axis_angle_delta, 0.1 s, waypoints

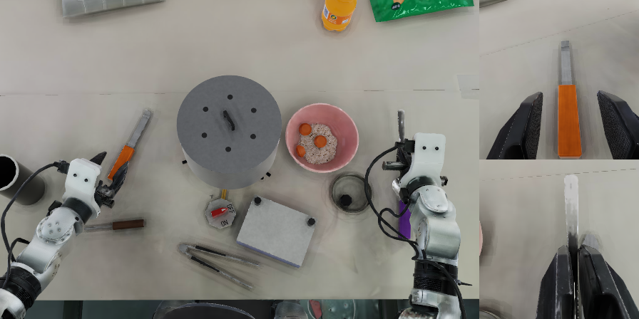R 403 -283 53, 81 7 -59, 8 -100 -2, 7. L 328 235 54, 87 -29 -40, -32 -95 -1, 39. Camera 93 -16 923, 29 3 -96, 10 -99 0

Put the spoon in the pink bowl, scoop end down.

right position: 2.0 4.0 2.6; rotation: 0.08 -0.80 0.60 5.4; gripper: 0.0
left position: 0.0 0.0 0.1; rotation: -0.83 0.31 -0.46 0.6; gripper: 4.0
